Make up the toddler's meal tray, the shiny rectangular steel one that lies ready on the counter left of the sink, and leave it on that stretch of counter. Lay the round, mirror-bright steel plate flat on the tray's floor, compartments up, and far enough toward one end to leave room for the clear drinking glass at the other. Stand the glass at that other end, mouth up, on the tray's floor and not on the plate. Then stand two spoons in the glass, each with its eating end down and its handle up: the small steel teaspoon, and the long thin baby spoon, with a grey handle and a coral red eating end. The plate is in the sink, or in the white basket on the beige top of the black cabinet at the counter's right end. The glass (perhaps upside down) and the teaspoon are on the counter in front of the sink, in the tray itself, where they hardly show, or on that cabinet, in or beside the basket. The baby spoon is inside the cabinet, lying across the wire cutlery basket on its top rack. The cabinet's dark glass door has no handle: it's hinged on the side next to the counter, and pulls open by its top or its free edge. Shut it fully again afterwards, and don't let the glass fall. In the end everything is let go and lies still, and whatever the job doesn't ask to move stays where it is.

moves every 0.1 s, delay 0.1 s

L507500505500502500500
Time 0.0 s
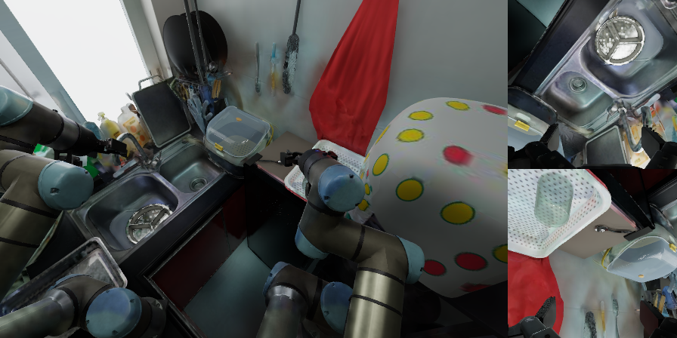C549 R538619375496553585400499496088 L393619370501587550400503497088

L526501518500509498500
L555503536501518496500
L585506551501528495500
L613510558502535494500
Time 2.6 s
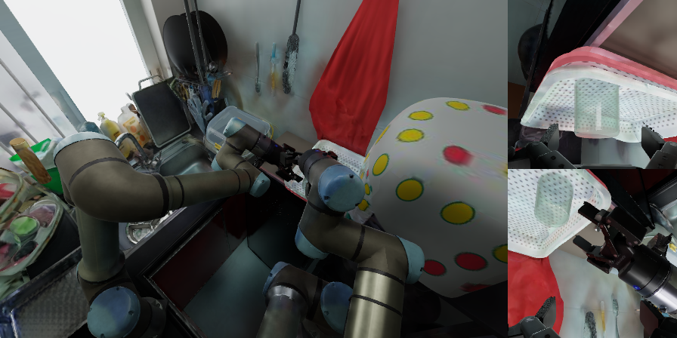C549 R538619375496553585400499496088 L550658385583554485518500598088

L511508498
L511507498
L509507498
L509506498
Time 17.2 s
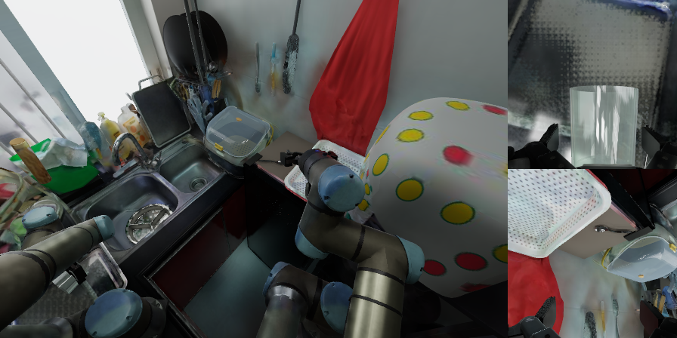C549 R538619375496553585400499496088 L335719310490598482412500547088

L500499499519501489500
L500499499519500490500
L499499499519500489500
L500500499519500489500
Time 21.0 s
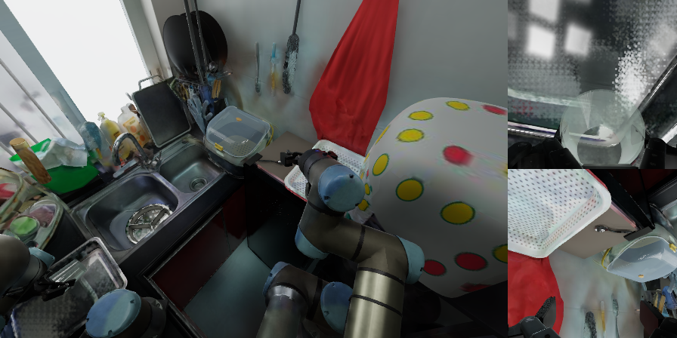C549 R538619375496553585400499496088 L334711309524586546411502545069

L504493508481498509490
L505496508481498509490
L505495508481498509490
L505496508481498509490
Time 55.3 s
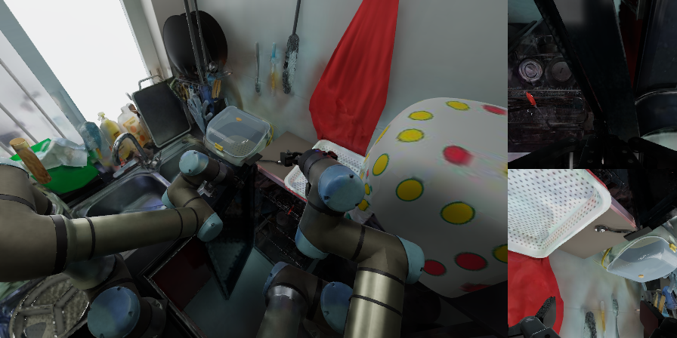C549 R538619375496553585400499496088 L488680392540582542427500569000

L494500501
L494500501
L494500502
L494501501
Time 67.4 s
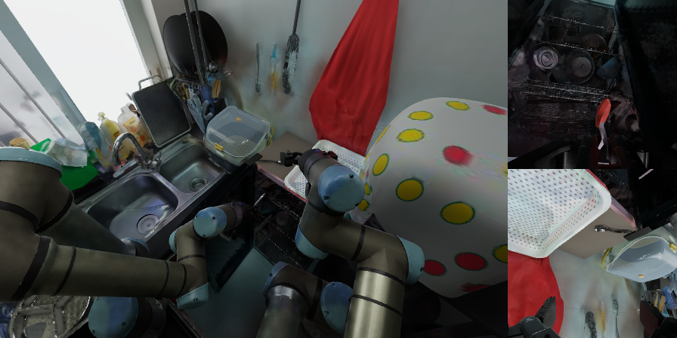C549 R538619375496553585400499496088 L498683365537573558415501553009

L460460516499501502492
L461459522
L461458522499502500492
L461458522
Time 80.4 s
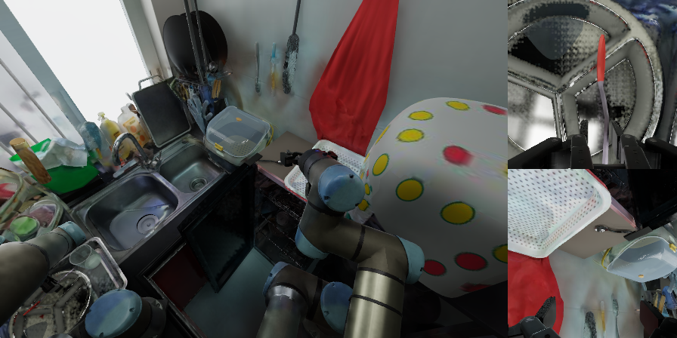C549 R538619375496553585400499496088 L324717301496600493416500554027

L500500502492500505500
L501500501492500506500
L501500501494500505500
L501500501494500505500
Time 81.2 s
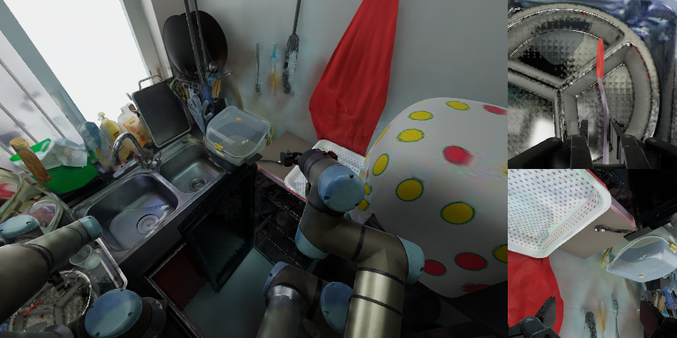C549 R538619375496553585400499496088 L324718302484595474416500554027

L501500500496500503500
hold
hold
hold
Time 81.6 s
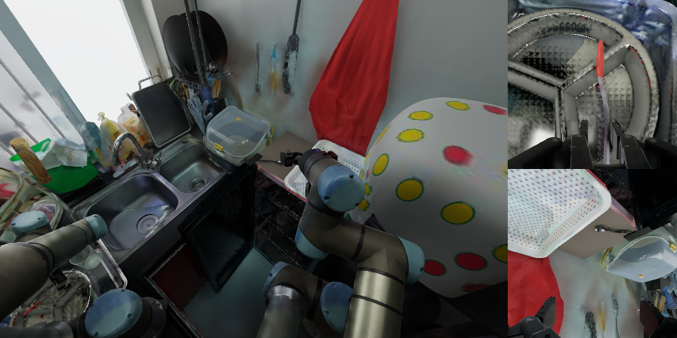C549 R538619375496553585400499496088 L325718302482594471416500554027

hold
L499499500500500500473
L499499500500500500473
L500500500500500500476
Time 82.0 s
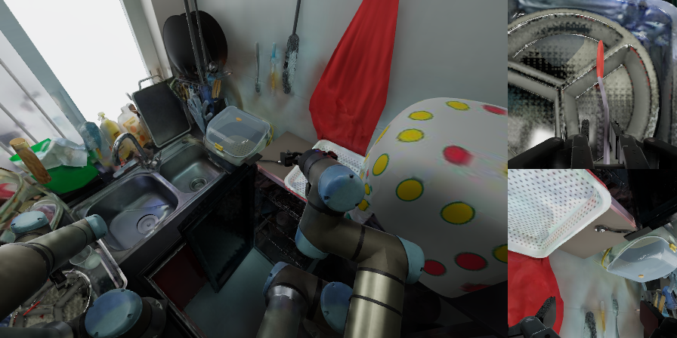C549 R538619375496553585400499496088 L325718302482594471416500554009

L500500501500500500492
L500500501500500500492
L500500501500500500492
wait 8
L501481501506503495492
L502462502512507491492
L503454504516509488492
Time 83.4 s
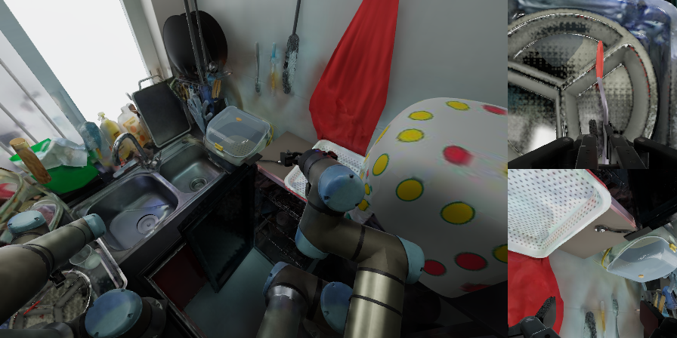C549 R538619375496553585400499496088 L325712303486597478418501557009

L504463505516510487492
L505468505515509487492
L505467505516510487492
L506467505516509488492
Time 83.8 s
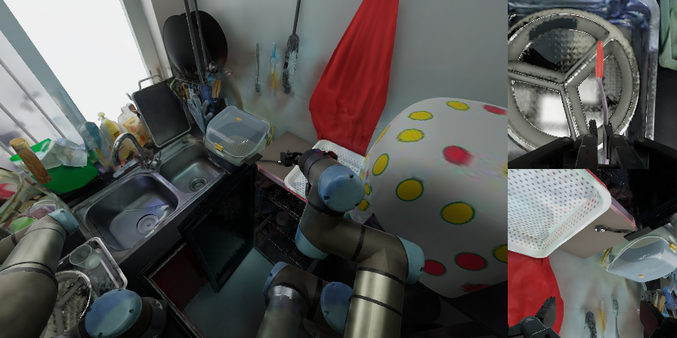C549 R538619375496553585400499496088 L327699305500600499425501566009

L505467506516510487492
L507470506515509487492
L508472507515510487492
L511477507516509488492
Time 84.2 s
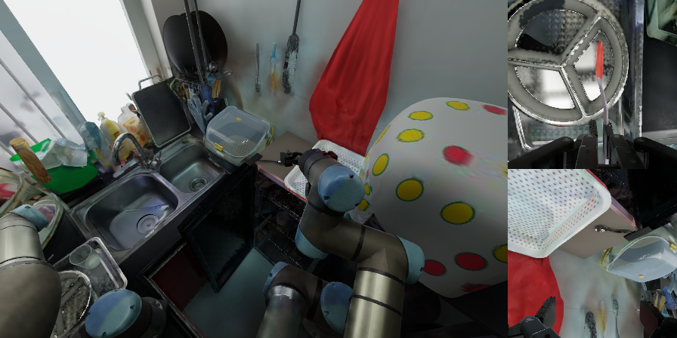C549 R538619375496553585400499496088 L329687307518597518434498575009

L512478508516509488492
L516483509516509487492
L517485510516510487492
L517490510514509489492
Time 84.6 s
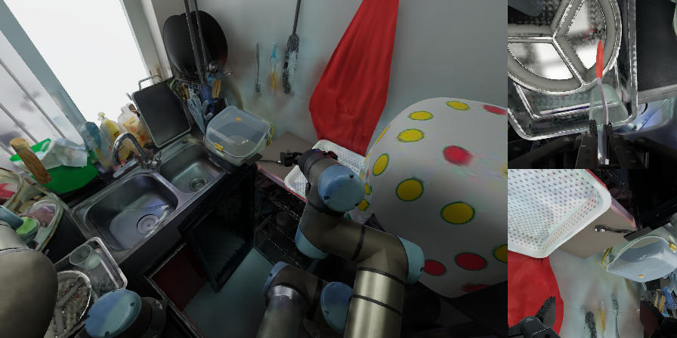C549 R538619375496553585400499496088 L335680311536587535442491581009

L515492509512507491492
L514494507510506492492
L512494506510506492492
L511494506509506492492
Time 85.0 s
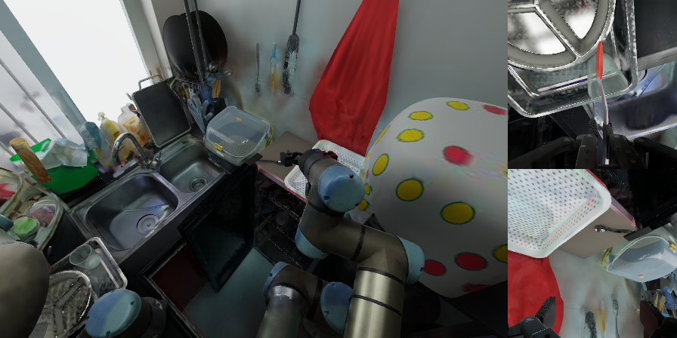C549 R538619375496553585400499496088 L340678314548576543448485584009

L510495506509505493492
L509495505507504494492
L508496505507504495492
L508496504506504495492
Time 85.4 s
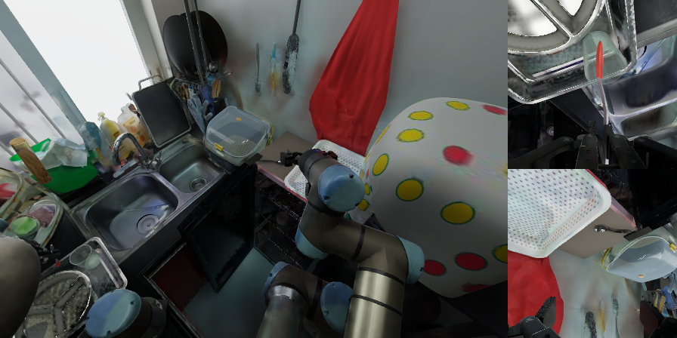C549 R538619375496553585400499496088 L344676316556568547452480585009

L507497504506503496492
L506497503505503496492
L505497503504503497492
L505497503504503497492
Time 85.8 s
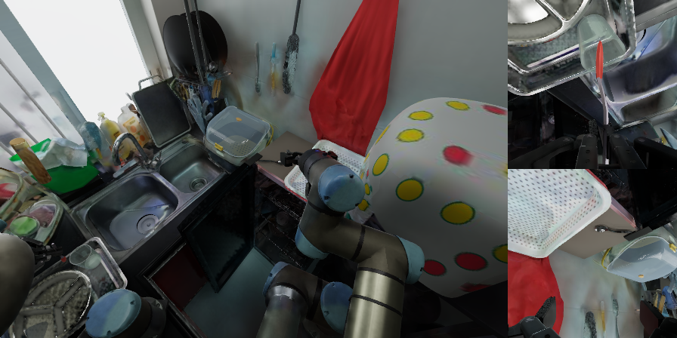C549 R538619375496553585400499496088 L346675318562561549454477586009

L504498502503502498492
L504498502503501497492
L504498502503501497492
L504498502503501498492
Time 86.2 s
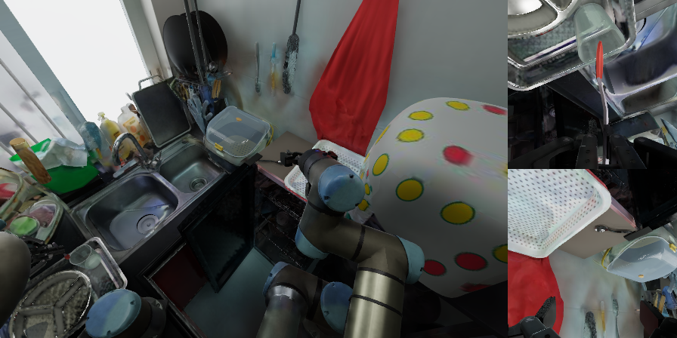C549 R538619375496553585400499496088 L348674319565557550455475586009

L503499501503502498492
L503499501503502498492
L502499501502502498492
L502498501502501499492
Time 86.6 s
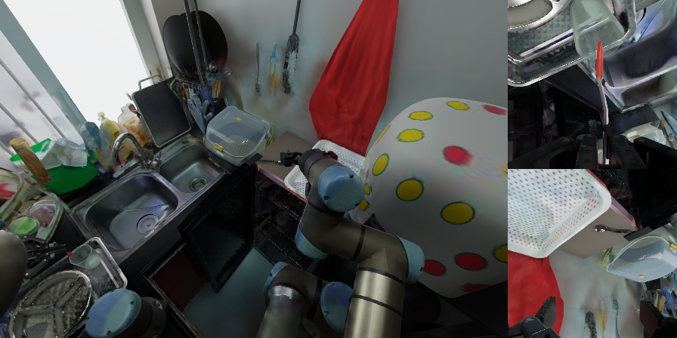C549 R538619375496553585400499496088 L349673319567554551457473586009

L502498501
L502499502502501499492
L503499501502501498492
L503499501502501498492
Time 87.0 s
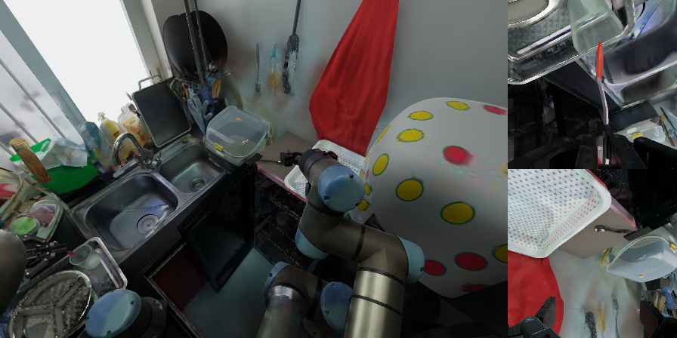C549 R538619375496553585400499496088 L350673320569552551457472586009

L502499501502501499492
L502499501502501499492
L502499501502501499492
L502499501502501498492
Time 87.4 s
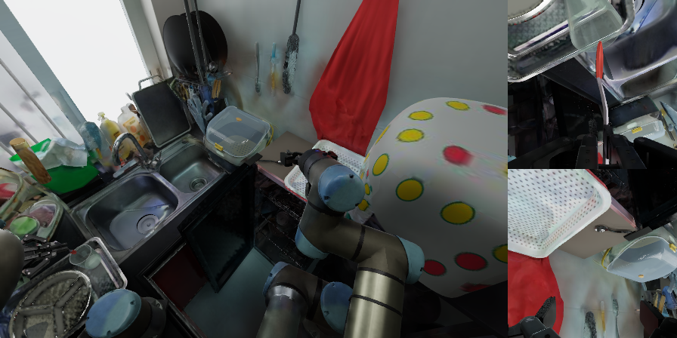C549 R538619375496553585400499496088 L350672320570549552458471586009

L501499501
hold
hold
hold
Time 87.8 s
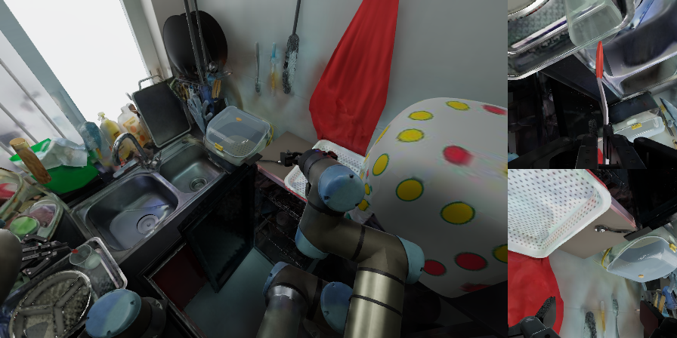C549 R538619375496553585400499496088 L351672320571548552458470586009

hold
L500506501
L500512501
L500517501
L499517501500501500492
L499517501
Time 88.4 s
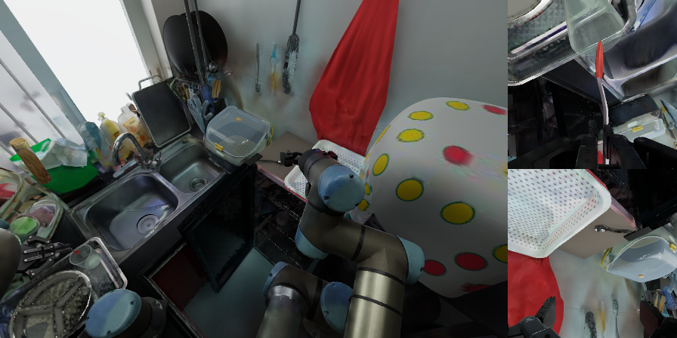C549 R538619375496553585400499496088 L350677321571548552458470586009

L499517501
L499517501
L499516501
L499515501
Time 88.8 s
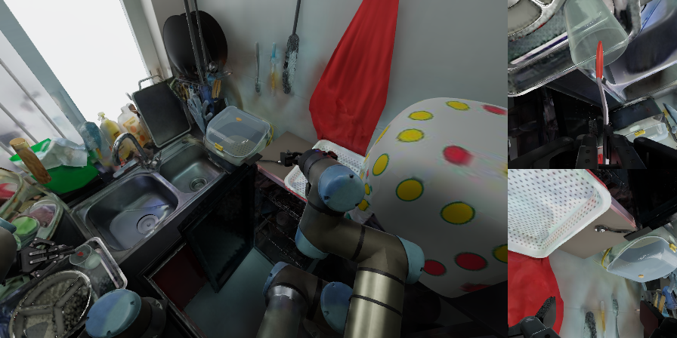C549 R538619375496553585400499496088 L350683321571548551459470586009

L499512501
L499511501
L499510501
L499510501
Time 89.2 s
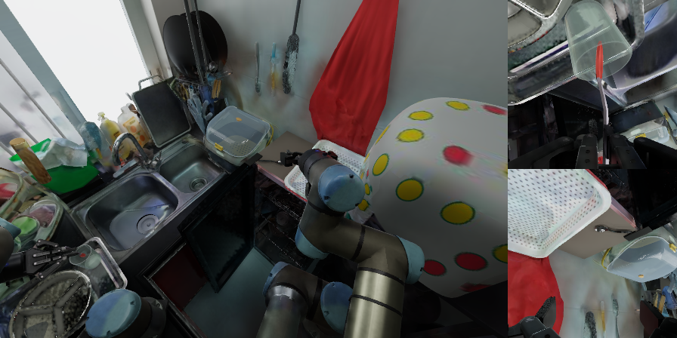C549 R538619375496553585400499496088 L349686322571548551459470586009

L499509501
L499509501
L500508500
L500506500
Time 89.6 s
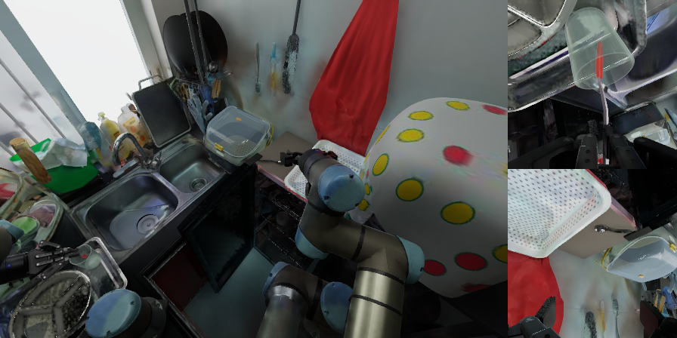C549 R538619375496553585400499496088 L349689322571548551459470586009

L500505500
L499506501
L500506501
L500505500
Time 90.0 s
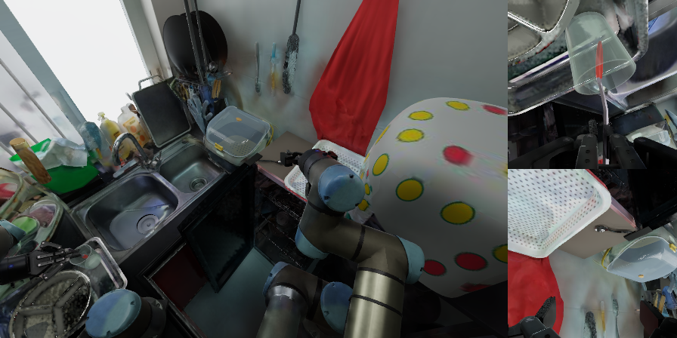C549 R538619375496553585400499496088 L348691323571548551459470586009

L500505500
L500505500
L500504500
L500503500
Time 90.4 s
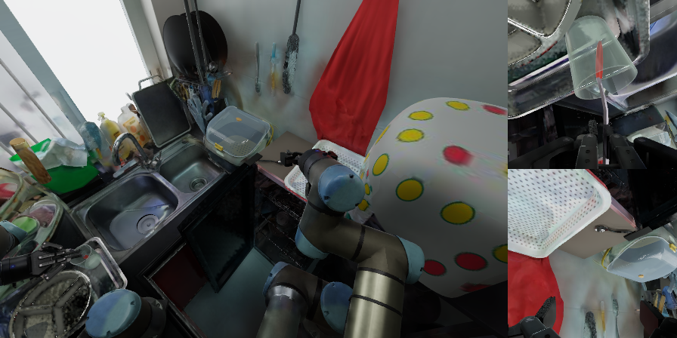C549 R538619375496553585400499496088 L348692323571548551459470586009

L500504500
L500504500
L500504500
L500503500
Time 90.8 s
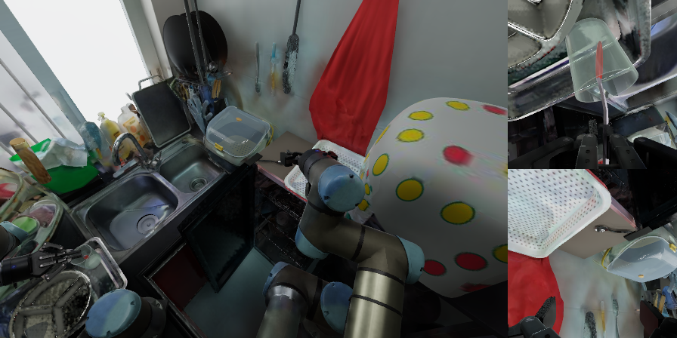C549 R538619375496553585400499496088 L348693323571548551459470586009

L500504500
L500504500
L500504500
L500503500
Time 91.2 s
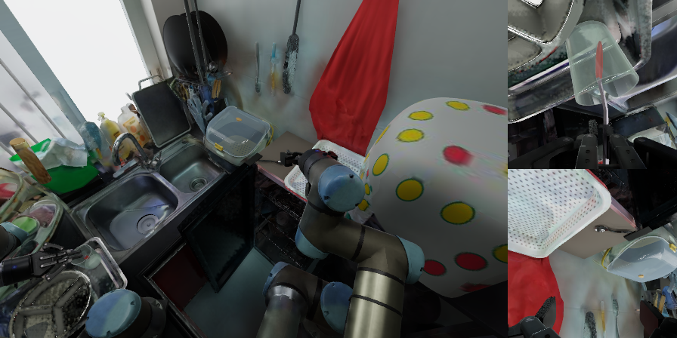C549 R538619375496553585400499496088 L348694323571548551459470586009

L501503500
L501502500
hold
hold
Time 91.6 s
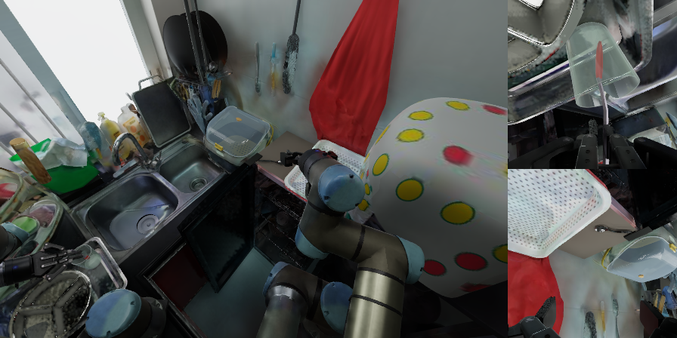C549 R538619375496553585400499496088 L348695323571548551459470586009

hold
L500501500500500500531
L500501500500500500531
L500501500500500500531
L500500500500500500517
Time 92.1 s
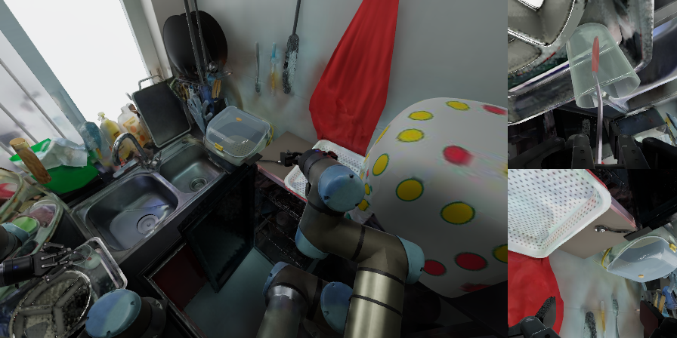C549 R538619375496553585400499496088 L348695323571548551459470586037

hold
hold
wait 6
L487485491
L473470483
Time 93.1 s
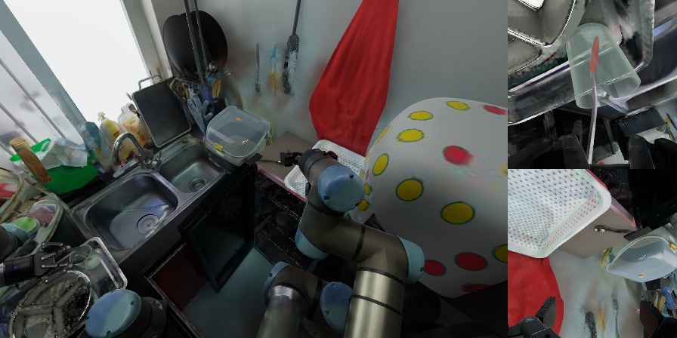C549 R538619375496553585400499496088 L347694322572548551459470586041

L473453488
L484447500
L500449514496497502495
L508455521493494504495
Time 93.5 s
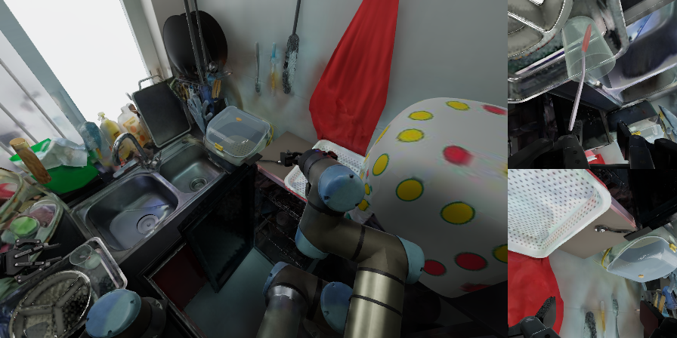C549 R538619375496553585400499496088 L340676321571549551458471586040

L520464528488491507489
L525469531486489508493
L529472533485488508487
L529472533485488507493
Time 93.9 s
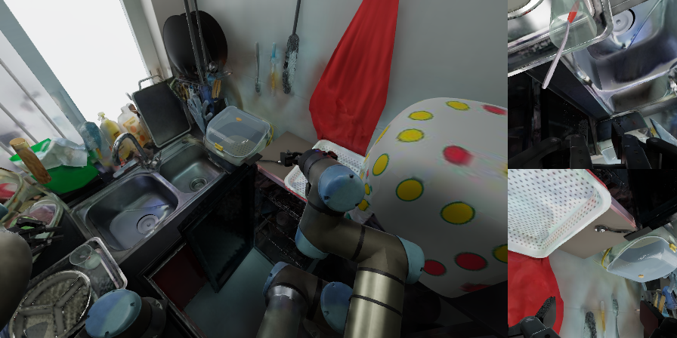C549 R538619375496553585400499496088 L348663332559563550449481584028

L529472533485488507487
L529472533484488508492
L529473533485488508486
L529472533485488508493
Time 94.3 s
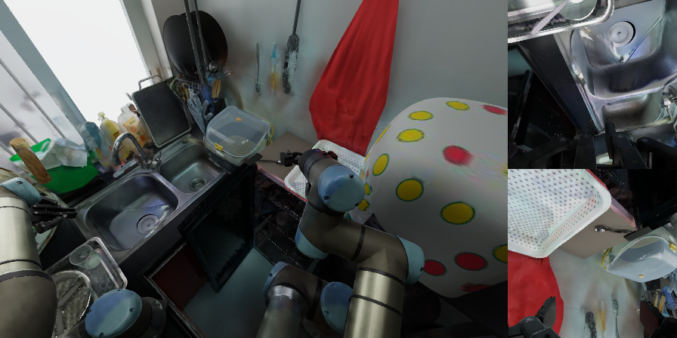C549 R538619375496553585400499496088 L358653345545577544438492578014

L528471533485488508486
L528471533484488508493
L518482521490492505494
L508493509496497502500
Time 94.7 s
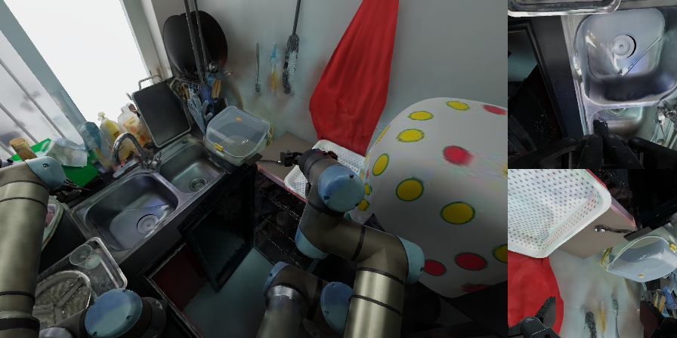C549 R538619375496553585400499496088 L368643356533588534427500569000

hold
hold
hold
hold
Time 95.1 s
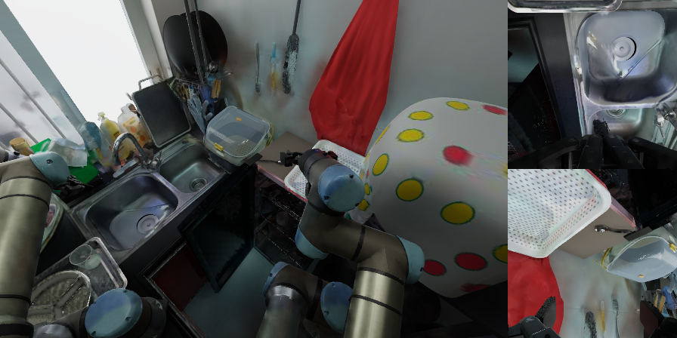C549 R538619375496553585400499496088 L368643356533588534428500569000

L501502503
L505506513500500501500
L512514526
L522521540499500502500
L532528550
L545532557499501502500
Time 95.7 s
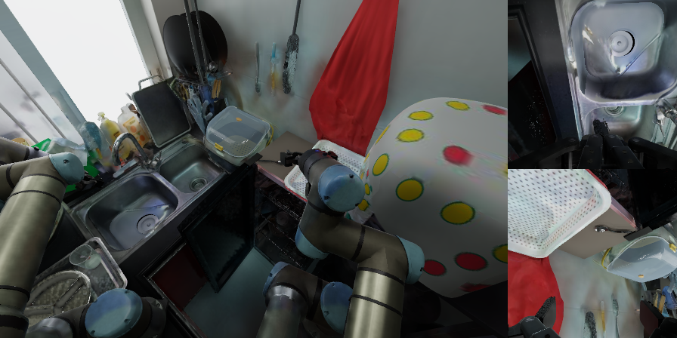C549 R538619375496553585400499496088 L374650370531589534428499569000

L557536559500501502500
L570538559501500502500
L581539554503500500500
L591539546503500499500
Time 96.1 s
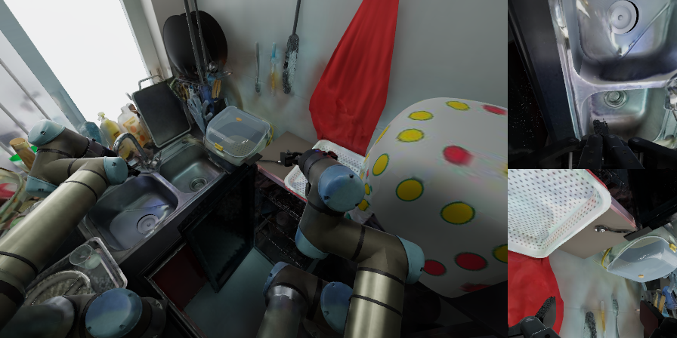C549 R538619375496553585400499496088 L398663392529589535428497569000

L597537536503500497500
L599535525503499496500
L597532514503499495500
L591529504503499495500
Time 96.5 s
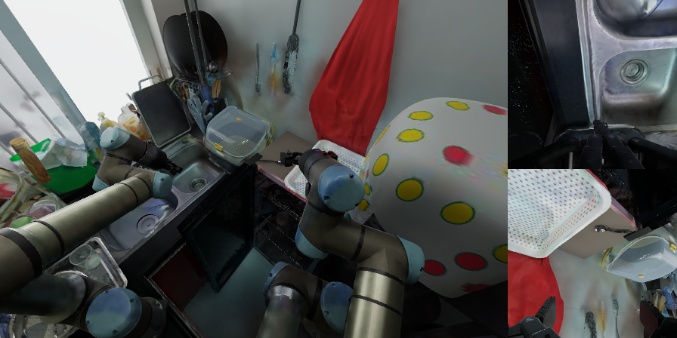C549 R538619375496553585400499496088 L433676404533586539428497569000

L580524497502500495500
L566519493502500495500
L549514492501500496500
L530509494501500497500
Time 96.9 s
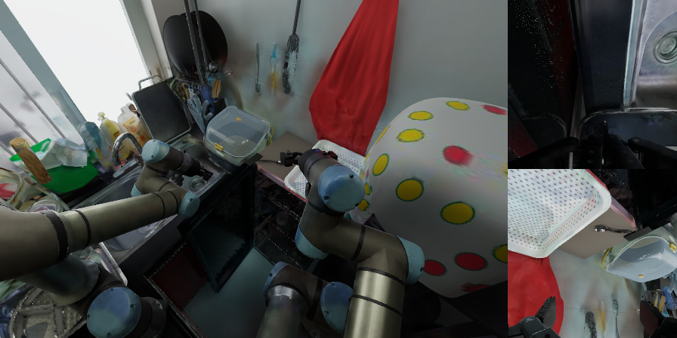C549 R538619375496553585400499496088 L459683403538582541427499569000

L513504497
L503502499
hold
hold
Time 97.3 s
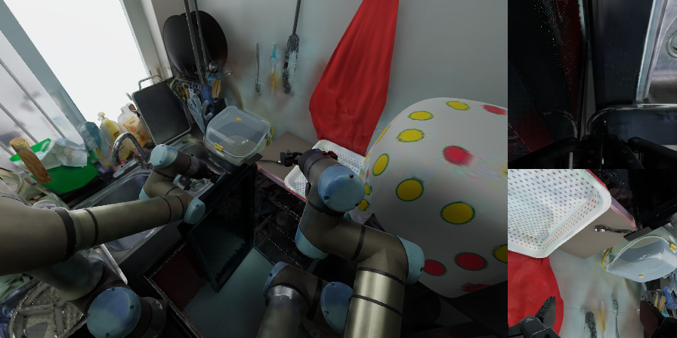C549 R538619375496553585400499496088 L462684402540582542428500569001

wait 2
L504500495
L507500490
L510499487
L510499487
L510499487
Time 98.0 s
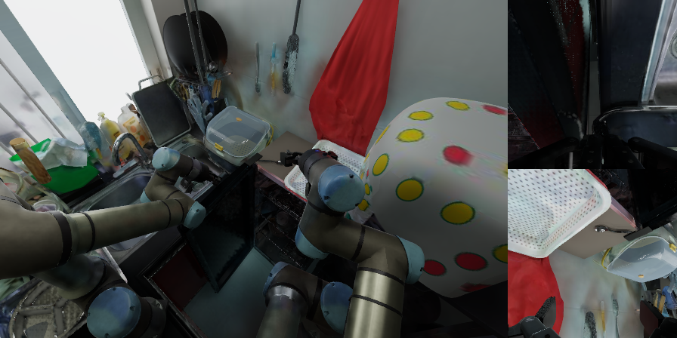C549 R538619375496553585400499496088 L465685399539582542428500569000

L510499487
L510499487
L508499490
L509499491
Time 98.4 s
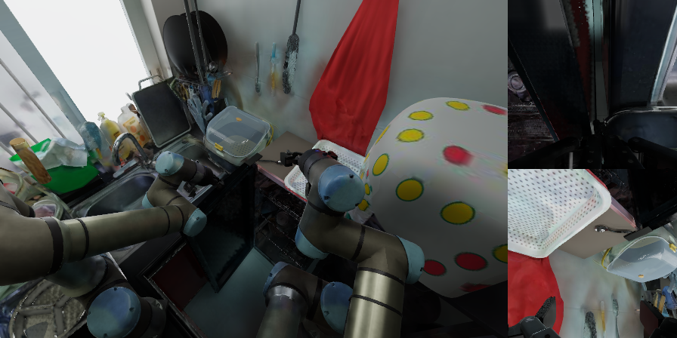C549 R538619375496553585400499496088 L469685394539582542427500569000

L511499490
L513498489
L513498489
L513499490
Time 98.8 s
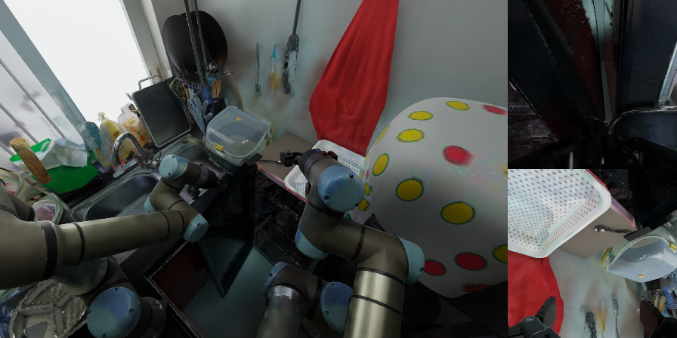C549 R538619375496553585400499496088 L473684391539582542428500569000

L513500489
L513499489
L510499492
L511499494
